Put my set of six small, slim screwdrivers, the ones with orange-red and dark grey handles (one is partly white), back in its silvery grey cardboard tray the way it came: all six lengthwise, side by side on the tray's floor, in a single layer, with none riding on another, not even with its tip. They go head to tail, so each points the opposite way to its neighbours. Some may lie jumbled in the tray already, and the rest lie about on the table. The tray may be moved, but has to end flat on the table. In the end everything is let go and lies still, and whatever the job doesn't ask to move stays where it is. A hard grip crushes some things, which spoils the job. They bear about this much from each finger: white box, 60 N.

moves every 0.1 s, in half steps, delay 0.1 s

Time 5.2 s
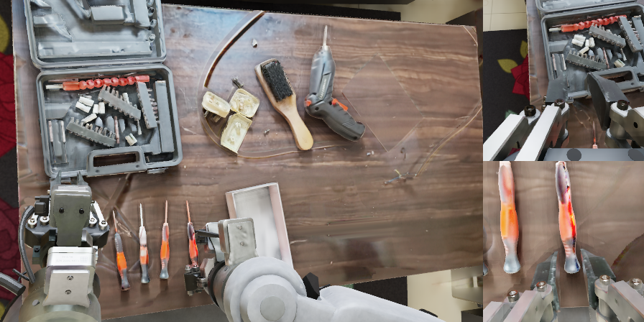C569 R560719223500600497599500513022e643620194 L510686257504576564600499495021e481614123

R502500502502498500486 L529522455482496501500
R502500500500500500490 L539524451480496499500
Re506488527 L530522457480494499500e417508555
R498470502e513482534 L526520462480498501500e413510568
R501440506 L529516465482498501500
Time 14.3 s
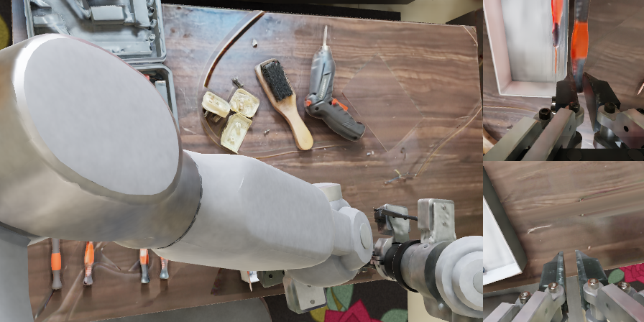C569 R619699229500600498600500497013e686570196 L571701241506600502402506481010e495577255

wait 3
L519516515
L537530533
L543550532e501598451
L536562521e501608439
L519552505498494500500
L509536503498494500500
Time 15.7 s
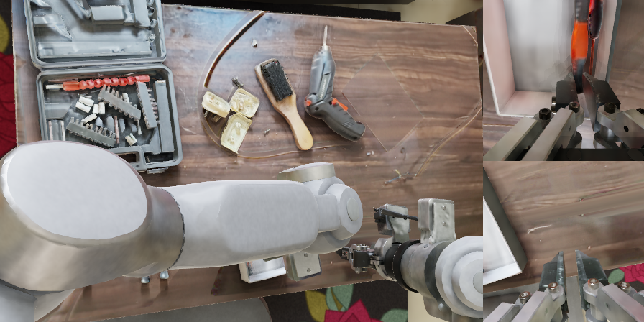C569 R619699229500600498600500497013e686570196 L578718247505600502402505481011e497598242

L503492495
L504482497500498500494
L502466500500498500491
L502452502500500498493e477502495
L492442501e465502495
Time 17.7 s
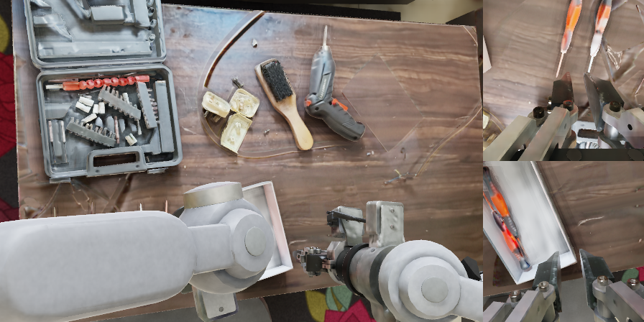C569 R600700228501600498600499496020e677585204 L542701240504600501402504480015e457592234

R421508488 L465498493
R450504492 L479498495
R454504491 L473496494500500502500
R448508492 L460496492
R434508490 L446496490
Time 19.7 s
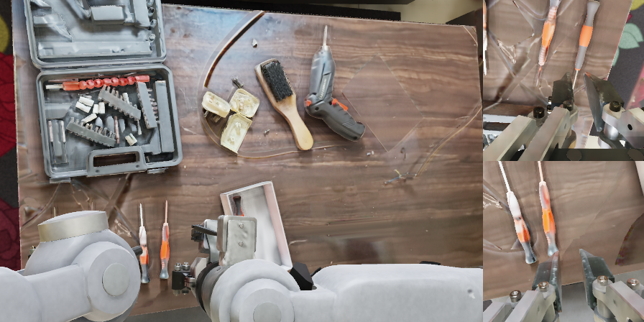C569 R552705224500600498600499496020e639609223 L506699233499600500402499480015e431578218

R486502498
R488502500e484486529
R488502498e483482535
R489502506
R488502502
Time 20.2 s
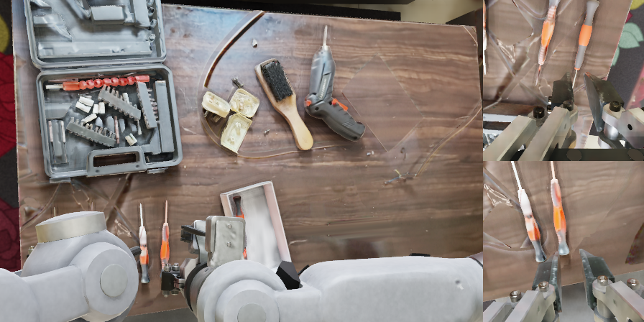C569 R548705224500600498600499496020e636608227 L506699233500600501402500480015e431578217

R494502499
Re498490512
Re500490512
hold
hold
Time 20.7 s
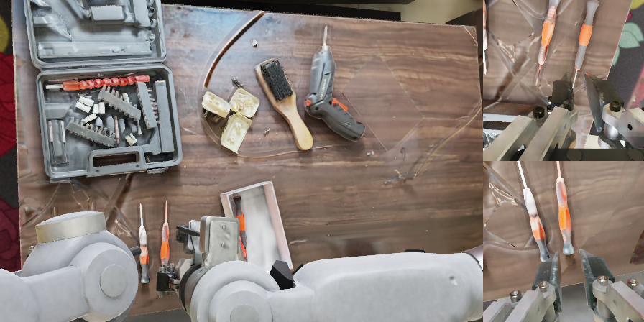C569 R547705223501600498600499496020e634607229 L506699233500600501402500480015e430578217

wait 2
R502518498
R501534496500498500500
R503552493 L504502497495492491508
R503560493e486508498 L505502495491484483508
R505550495e488504502 L502506498493480481506
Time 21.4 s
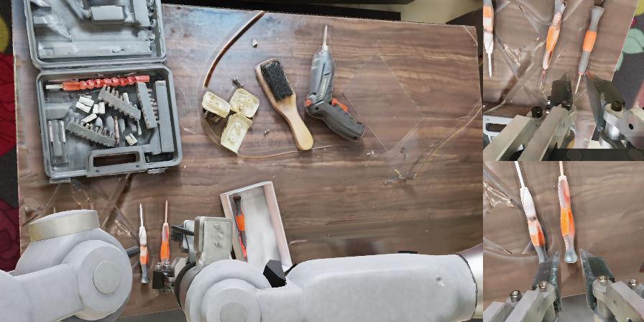C569 R547712223500600498600500497020e632609228 L507699232505600498403504477018e429577216

R506534497 L507508495493480479500
R502518500 L508510489493480479500
R502510498 L509510491495480479500
R500504498500498500487 L508510489494480477500
R500502498500498500487 L507510491495482479500
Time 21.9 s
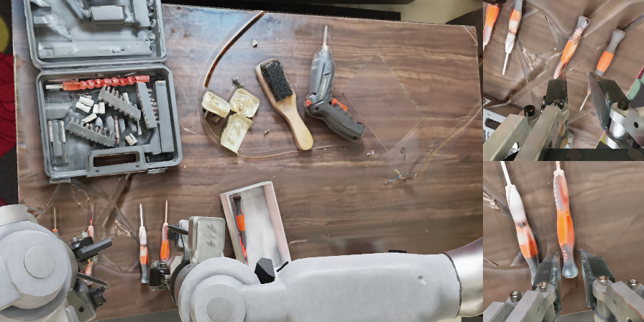C569 R548719223501600498600499497019e631609228 L510701229526596495411522460021e424575207

R500502498500498500491 L499508496482446491500
L498504500470412503500
R500470500 L497502507467402507500
R500440500e512476522 L499500504464402505500e498528462
R510426502500498502500e527464528 L499500504468410505500e500528460
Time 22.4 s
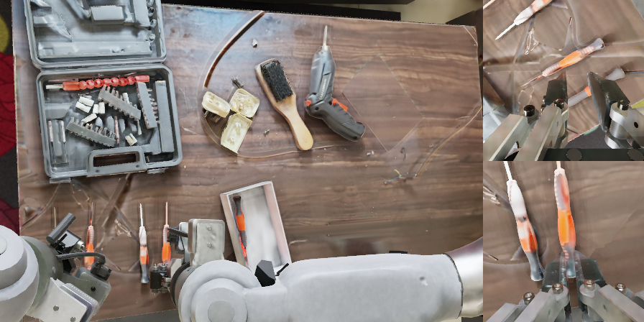C569 R547715222501600497600499498010e631609229 L511702226533594494456510411021e422577200

R526428508502496502500 L499502504470414505500
R529448504 L498502502478438503500
R533472503500494500500 L497502505477432506500
R545484503500490500500e539462514 L497500505469410507500
R557492503500488500500e545456513 L498500502464404505500
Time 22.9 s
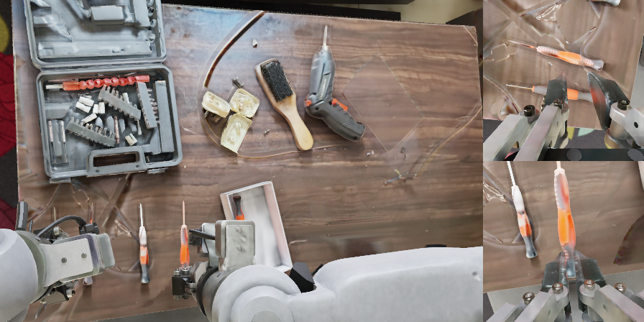C569 R553703223500600498600500502010e639601233 L512701226534594494528484405021e422582192

R559494505500488500500 L500500502466404505500
R559494505500488498500 L490502504463396508500
R555494504500490498500 L490504498459392508500e500506490
R535496503 L491504495471424507500e500500500
R531498501500494500500 L497508494486456514500
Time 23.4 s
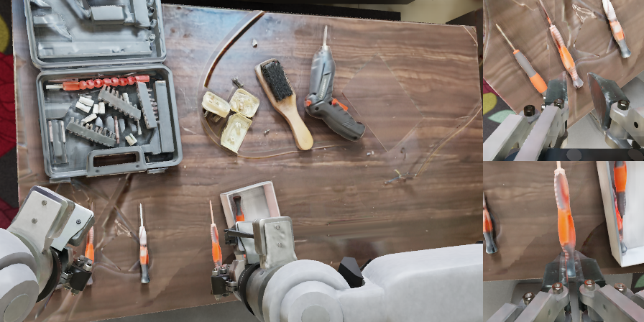C569 R566702223501600497599500512010e649593234 L514701227535593495585466461021e422583191

R529496502500492500500 L503510491499480518500
R533496503 L524504484502490514500
R521498503502496500500 L518502485500492510500e512508524
R519498503502494500500 L516502487500488512500e517514532
R518498499500492500500 L507504495501484520500
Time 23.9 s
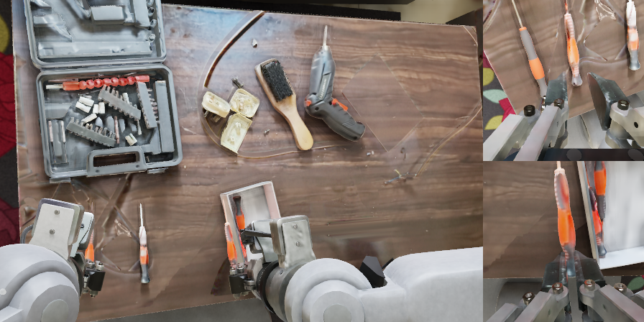C569 R572702224501600498599500517010e654590233 L514703225522598499596478480021e425587194

R516498502500492500500e509482507 L515502490499486518500
R514498502500492500500e507482507 L516504487499486518500
R517496503500492500500 L513506490497482521500
R517496503500494500500 L517504489497484517500
R510498502 L510502498499492508500
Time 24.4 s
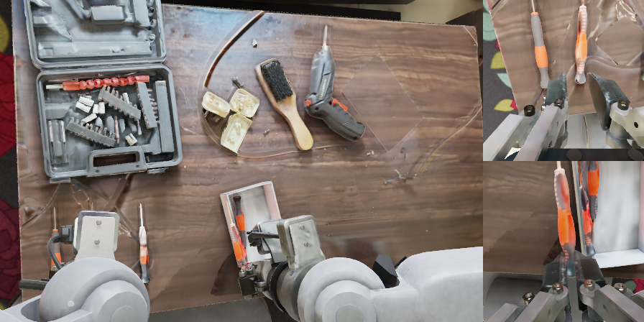C569 R575701224500600498597500524010e656586233 L516705223503600500600497494021e432595199

L504502501
hold
hold
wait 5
R524514500 L504514489
R551528502 L511528480
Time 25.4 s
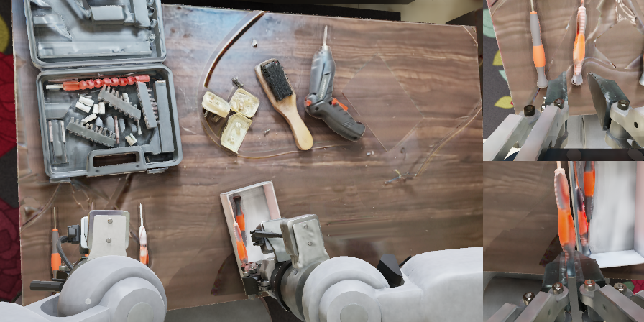C569 R576701224500600498597501525010e657585233 L517705223500600500600500497021e435598200

R563548500 L511544478
R555560500 L505552483
R540552496 L498544488
R524540496e503518483 L497534492
R510534496e496522486 L499530496
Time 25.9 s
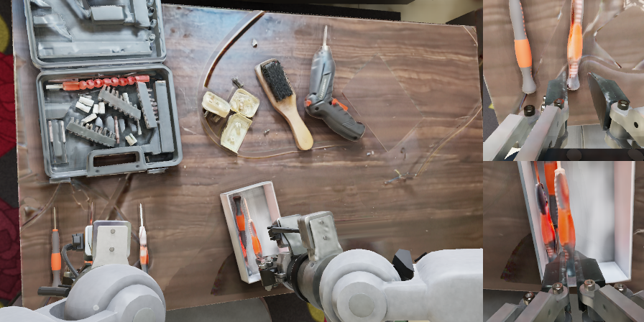C569 R587712225500600498597500525010e661585229 L519715220500600500600500497021e438602200

R502530498 L498520498
R498528500 L498512498
R496516501500502500504 L500506498500502500485
R498506500 L500502498500502498485
R498492500 L500502498500502500490
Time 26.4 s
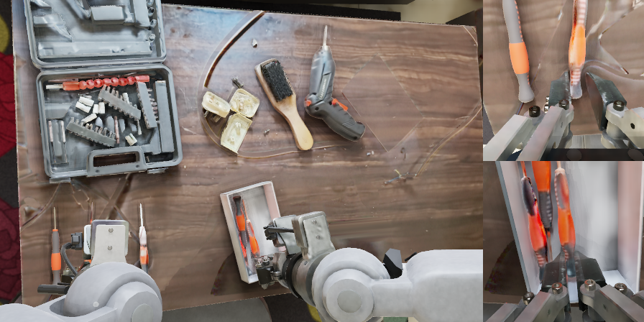C569 R588718225501600498597500524011e661588227 L519718220501600500600499497014e439603200

R496484503
R498466502 L498470498
R499454504 L500440498
R507442503 L507418503500500488500
R515434506 L509410509499500480500e449452471
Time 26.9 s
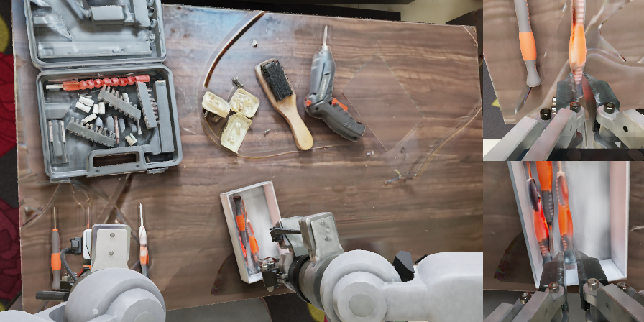C569 R588711224501600498597500524012e663585226 L518711219501600499600499496010e436600199

R534450509500506500500e546466469 L501424508498500472500e442440462
R544468511500508500500e547470460 L511440504496500464500
R554484508500508500500 L496470501505544479500
R554490508502508500500 L499488506519588493500
R556492510502508500500 L504496497520602497500
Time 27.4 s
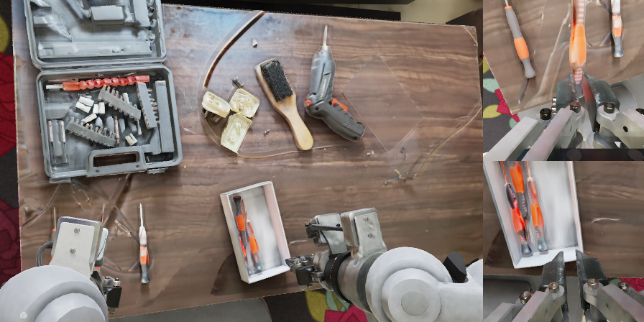C569 R598702226500600498598500520012e673576220 L518698220521598497594479473010e425586195

R556492510500506500500 L503498495520602497500
R560494509500506498500 L498498500522602499500
R558494509500508498500 L491498497520604499500e527422619
R558494507500508500500 L516500510513576504500e555448621
R558492509500508500500 L542504524509546509500
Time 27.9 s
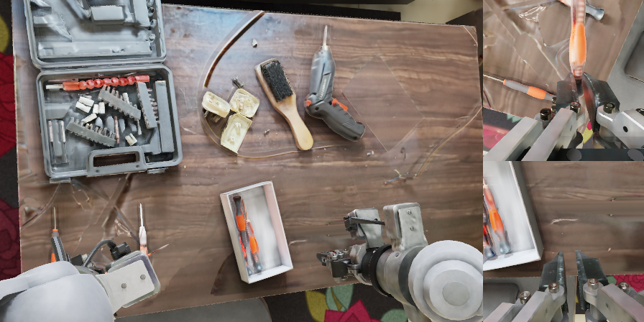C569 R611700228500600498599500515012e681568212 L519698219521598496535489407009e430573218

R544496507500508498500 L562502535509534507500
R526498508502506498500 L558504534507528505500e594482595
R515498504e507498483 L558504538507526505500
R510498502e506500485 L537504529505516503500
R508500501500504500500 L538504524505514503500
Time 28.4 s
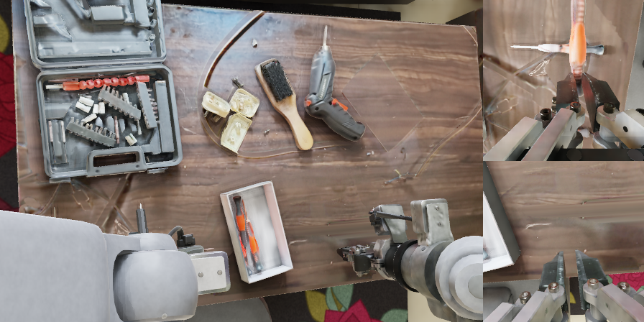C569 R619699229501600498599500510012e684564207 L534698226516599497507496400009e452569243

R510500502500506500500 L549504529507520503500e590476557
R514500502 L569502538508526501500e606470560
R510500502 L537504531507516503500
R504500501 L537504529507520503500
L551504529507530505500e599468535
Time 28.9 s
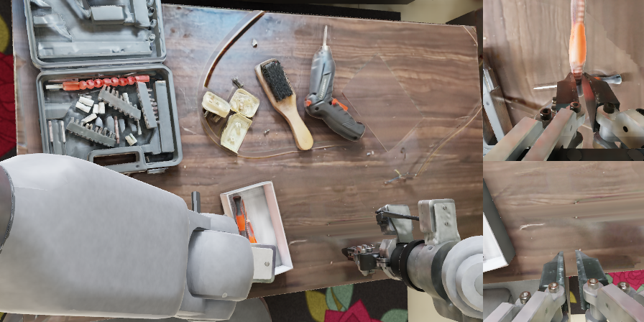C569 R621699229501600498600500508012e685563205 L546699232513599499491500400009e471565254

L542500526509522503500e586464531
L531502528508522501500
L528506524509532503500
L547502529512538500500
L545502529512536500500
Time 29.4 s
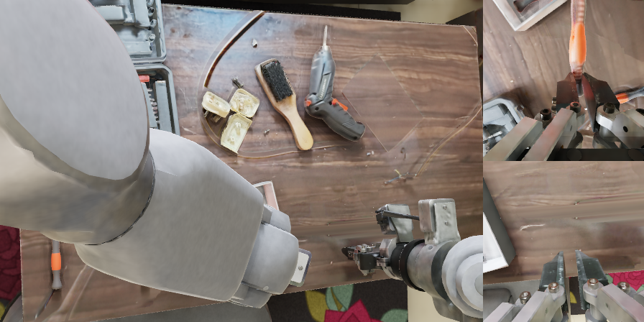C569 R621699230500600498600500508012e685563205 L557700237512599502465506407009e489560259

L543504528510536500500
L547502527510536500500
L550502523510534498500
L554502520510534496500
L552502520509534495500
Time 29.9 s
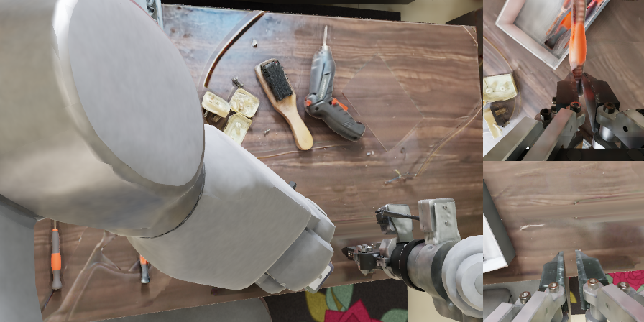C569 R621699230501600498600500508012e685563205 L568701245514599508435515426009e496564259

L551502518507532495500
L530502512504518497500
L526502510504514497500
L528500510504520497500e493522493
L530500508503520495500
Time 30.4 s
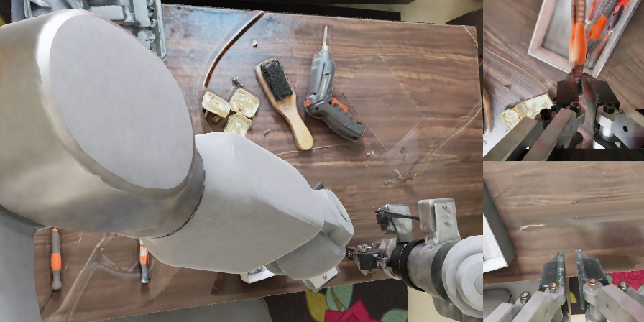C569 R621699230501600498600500508012e685563205 L577702249519598510420521444009e496570257

L520500509503512495500
L514502510504518497500e489516494
L513502506505526495500e483518493
L513500504503520495500
L511500504503522495500
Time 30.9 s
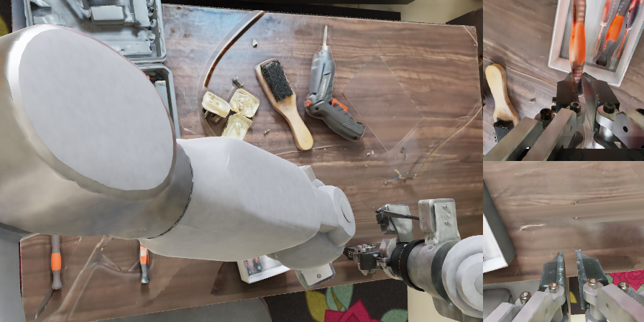C569 R621699230501600498600500508012e685563205 L582702251525596510412526460009e494573256

L511500506505526495500e483516493
L506500511506522497500e472526488
L506502501500508498500
L506498499
hold
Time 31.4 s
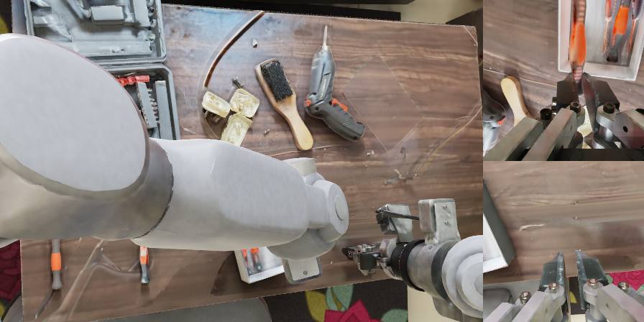C569 R621699230501600498600500508012e685563205 L584702252529595508408530476009e491576255

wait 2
L511514492500504500500
L520530485500508500500
L522554484500506500500e510564472
L515570492500504500500e502580461
L507550493
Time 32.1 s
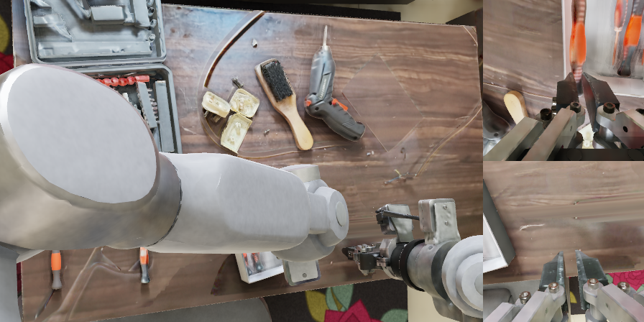C569 R621699230501600498600500508012e685563205 L588709250529595508407530481009e494583252

L502530502
L507522505e494536477
L504524501e489544471
L502522498
L502510502500498500504
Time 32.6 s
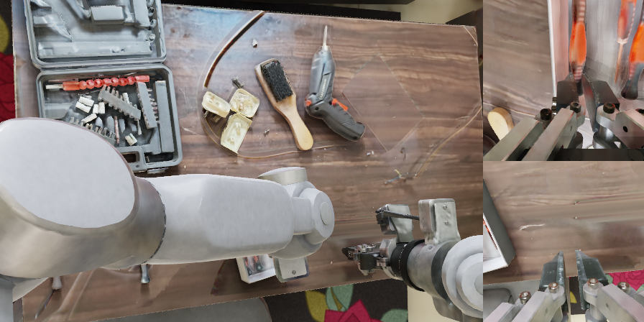C569 R621699230501600498600500508012e685563205 L589717250529595507407530480009e493593246

L500504502e489520483
L500490500e479520483
L495484495
L497466496
L496452499
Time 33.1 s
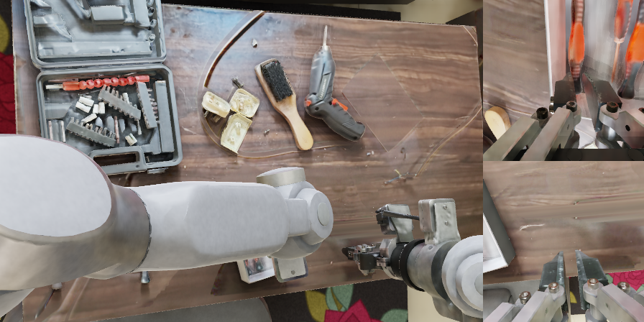C569 R621699230501600498600500508012e685563205 L588716250529596507407530480012e489596243

L486440502e457492499
L477436497e449494496
R482502499500502500509 L459456486498500500500
R465502497500502500509 L445472482498500502500
R449504496498498502506 L431482488499500504500
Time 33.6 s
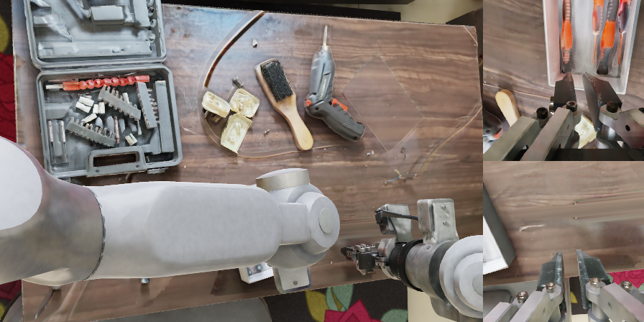C569 R621699230501600498600499507015e685563205 L582705248529596507407529480012e480593244

R465502495 L456492491e459498486
R455502497 L456494491e459502482
R439504495 L445494482498500502500
R416504493 L429496483
R444502492 L458496488
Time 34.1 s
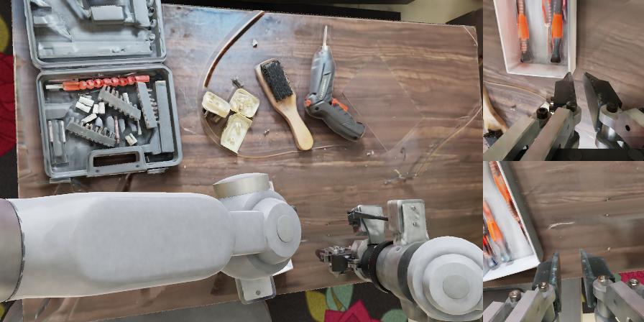C569 R608700229501600498600499507020e680571212 L566702246525597506406526479012e466590241

R444502492e478538514 L456498489501500504500
R436504494e468548517 L443494487
R416506491 L423496486499500506500
R446504494 L454498491
R448504494 L458496490e465492481
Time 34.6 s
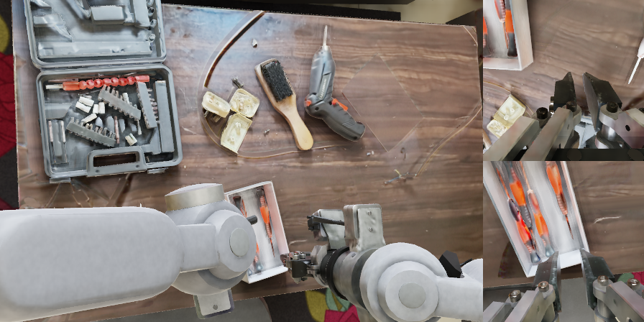C569 R593701227501600498600500507020e671581219 L551702243522597506405523478012e455586237

R439506495 L441496487498502502500e451486473
R418506492 L425498483497500505500
R449502496 L460496488
R455502495 L460496490501500504500
R447504496 L451496487501500504500
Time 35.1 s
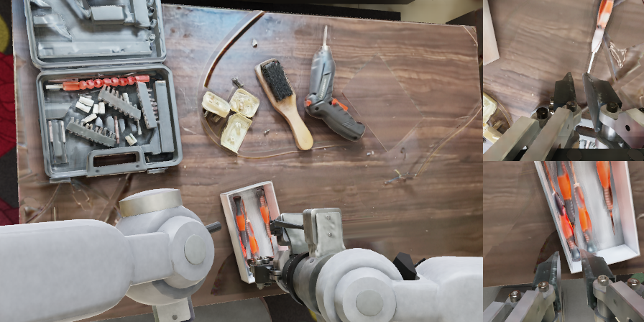C569 R580702226501600498600500507021e662590224 L539701241519598505404520479012e446582232

R432504492 L439498485499500506500
R440504493 L446496488497500507500
R444504494 L450496490499500506500
R444504494 L448498490499500506500
R445504496 L447498486497502507500
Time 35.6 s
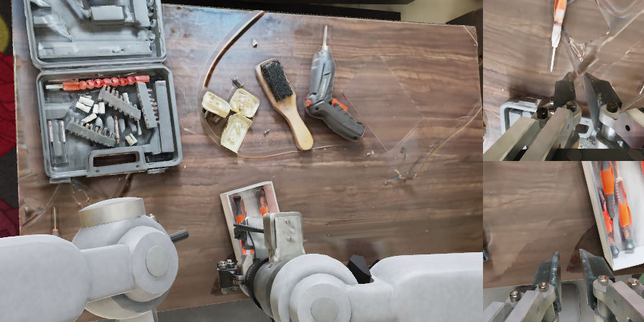C569 R568703225501600497600499507021e652596228 L527700238515599504404516478012e440578229

R444504494 L448496490499502508500
R444504494 L448496490499500508500e474488474
R444504494 L450496488499500506500e471490472
R444504494 L450498490499500504500
R447504496e445506525 L454498489497500507500
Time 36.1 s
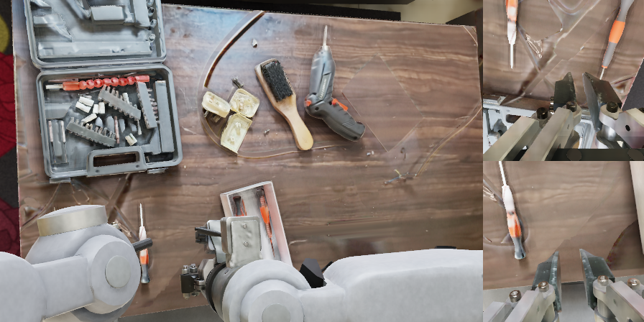C569 R554704224501600498600500507021e640602231 L512699235508600503403509479012e433574223

R465502497e460496526 L469498493
R474502504 L477496493
R474502500 L472498492498500502500
R471502496 L473500494499500504500
R479502497e472492518 L481498497
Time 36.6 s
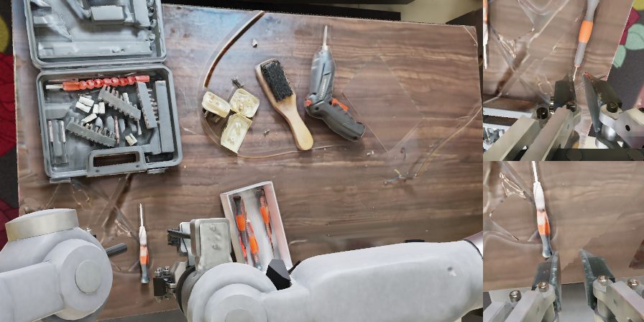C569 R545705223500600498600500507021e631603235 L504699234505600501403505478012e429571220

R484502498e475488522 L483498497501500504500
R484500504 L483498497499500504500
R486500502 L487498496499500504500
R488500498 L486500498499500504500
R486502498e480492515 L485500496499500504500
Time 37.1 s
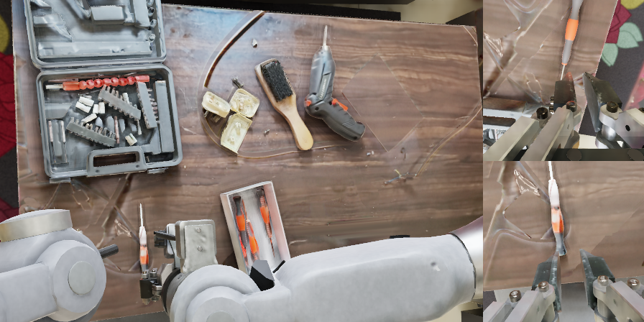C569 R541705223500600497600500507021e626603237 L500699233502600501402502479012e428570219

R488502498e478490518 L487500496499500504500
R492500503 L491500497
L496500499
hold
hold
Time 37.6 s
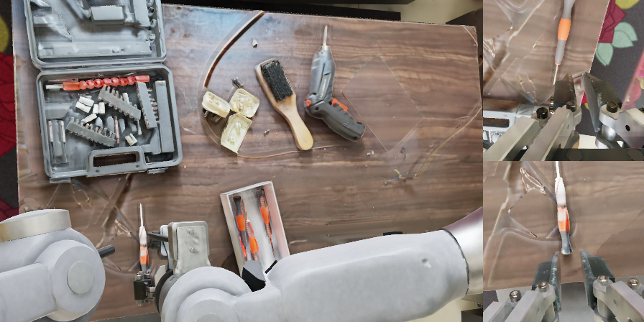C569 R540705222500600497600500507021e623602239 L498698233500600500402500479012e428570219

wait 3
R500516498
R499534496
R501552494
R503560493
R503550495
R504536497
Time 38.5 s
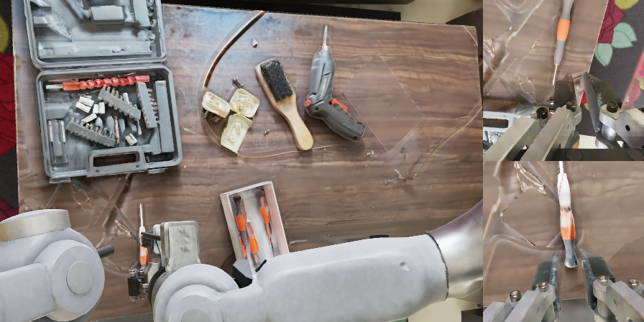C569 R539715222500600498600500507021e621605237 L498698233500600500402500479012e428570219

R502520498
R502512498
R500504498500498500487 L502500500498500488510
R500502498500498500487e504510489 L502500500496500476510
R500500498500498500491e504510489 L494500503498498474507
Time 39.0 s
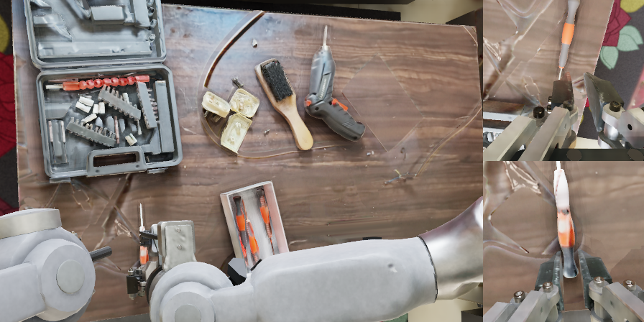C569 R539719222500600498600500508013e620606236 L499698232506600498402506479017e426569217

R501500496 L497500505498500474500
R504472501 L496500503490456487500
R502442502 L495502505482410501500
R510426502 L503500506482408503500
R525428502 L500500502484418502500e493526467
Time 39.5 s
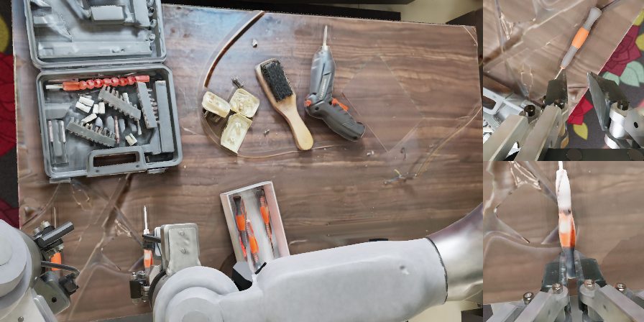C569 R540712221501600497600499508010e623605236 L499699231520598496421514441021e421566208

R529446504 L499500504488436502500e495522470
R535468505502496502500 L502502502486426502500
R545484503502494502500 L503502506482406503500
R555494500500494500500 L501500504480398503500
R553496500500494500500e542468508 L497500505481398505500
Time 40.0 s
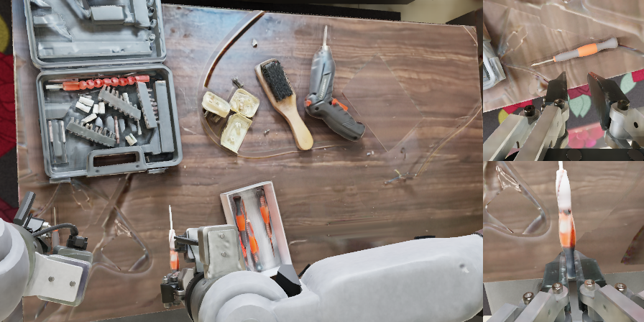C569 R549703221500600498599500510010e633599238 L500698230521598496486499401021e420571201

R553496502500494500500e540466508 L498502502481400505500
R555496504500494498500 L500502502480400503500
R555496502500494498500 L486502504475388508500e504472536
R551496502502494500500 L480504501471374511500e498496502
R551498500502494500500 L486512490480396513500
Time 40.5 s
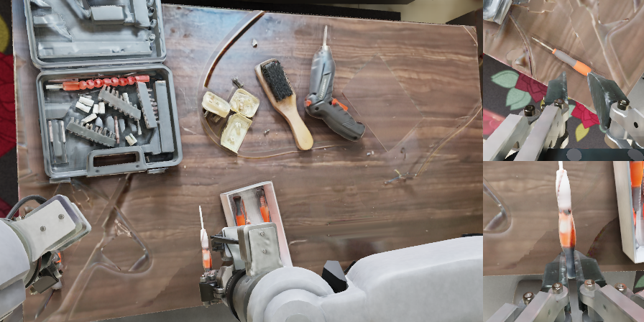C569 R562702222501600498599500515010e643592238 L503698231523597497561483423021e420571202

R553498500500494500500 L494518475488420516500
R553496500500494500500 L508522460494448513500e511522508
R551496502 L521518462497468509500e516516522
R532498499500496500500 L509510480499486506500
R526498500 L508506487499486506500
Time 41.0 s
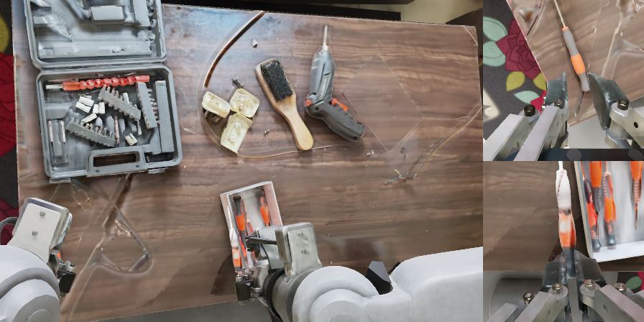C569 R574702222501600498598500519010e653586236 L503702227514599501594487467021e422575202

R525498502500496500500 L504506487499480506500
R527498502 L512504488499482504500
R518498501500496500500 L507504495499488504500
R514498500 L509504495499486504500
R514498502502494500500 L505504493499478508500
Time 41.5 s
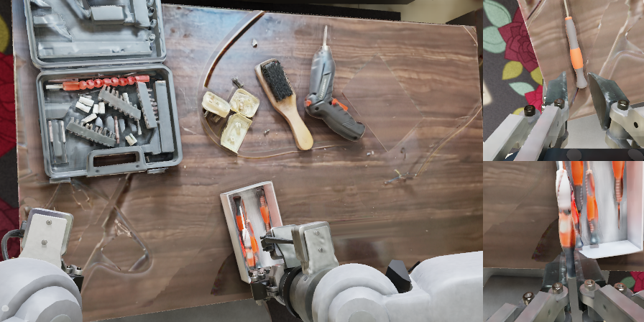C569 R579701222501600497598500521010e658583234 L504704224508600501598492482021e424579203

R512498502 L507504491499480506500
R512498498500496500500e516498485 L511504490497480505500
R514498500500496500500e518498485 L507504493497476507500
R512498500 L508504497497480507500
R504498501 L506502497498490502500
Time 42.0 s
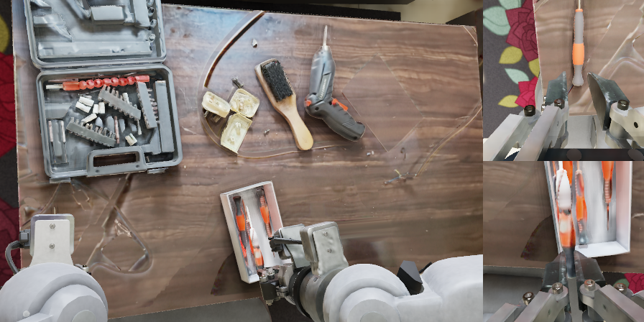C569 R583701222501600498597499524010e661581232 L505705223501600500600499502021e426583204

hold
hold
hold
hold
hold
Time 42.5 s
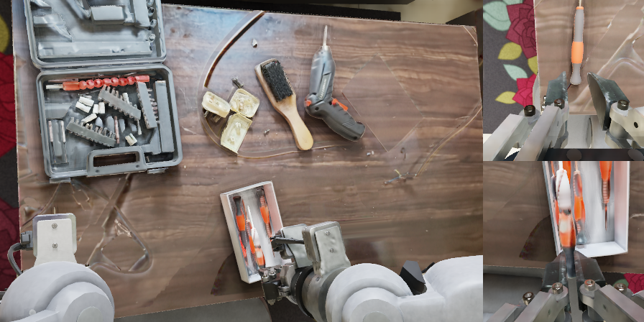C569 R583701222501600498597499524010e662581232 L505705223501600499600499505021e427585204

hold
R517512507500498500500 L505516491
R537522515 L509530482
R552540520 L509546478
R554552522500498498500 L503554481
R545546517 L498546488
R527540506 L496534490
